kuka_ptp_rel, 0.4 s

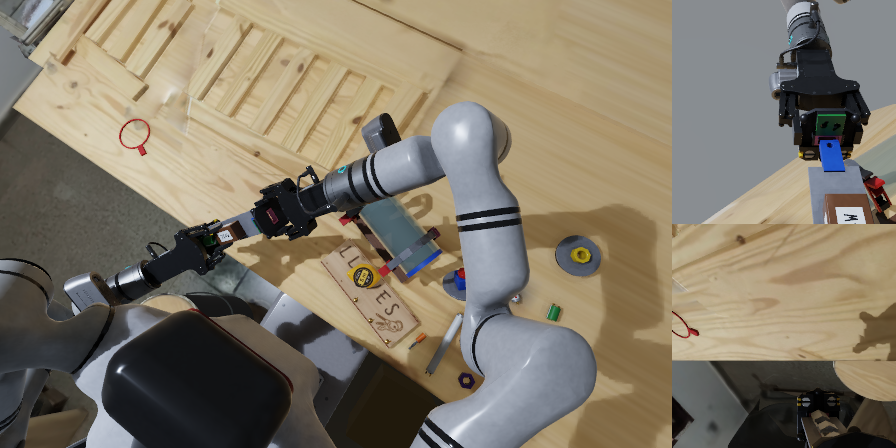R joints 85 94 -116 -43 -54 -95 241, 249 99 243, -51 63 -58, -42 -78 -47, 52. L joints 73 -109 97 105 42 77 -25, 166 184 181, 87 -49 -3, -45 -76 -48, 30. Camera 228 -95 763, 11 19 -97, 54 -84 -10

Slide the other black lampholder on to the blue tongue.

R: PTP_REL {A1 -0.34, A2 0.38, A3 -0.19, A4 -0.85, A5 -0.19, A6 0.78, A7 0.30}
R: GRIP(11.2)
L: GRIP(0.0)
